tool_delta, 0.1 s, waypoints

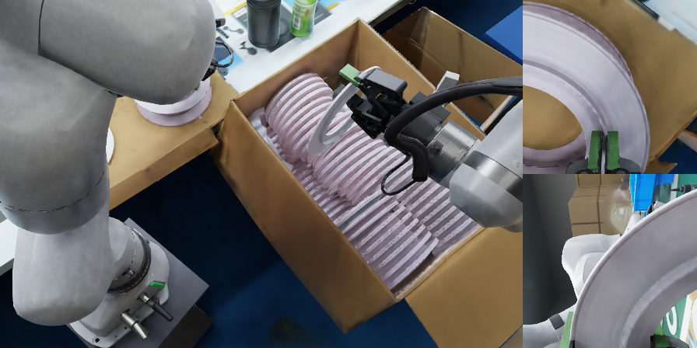R 141 550 424, -73 -1 68, -1 100 0, 49. L -162 789 607, -1 100 -3, 96 0 -29, 7. Camera 863, 0 91 42, 100 0 0

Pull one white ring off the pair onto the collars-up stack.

R500500500500500499460 L500496506501503500493
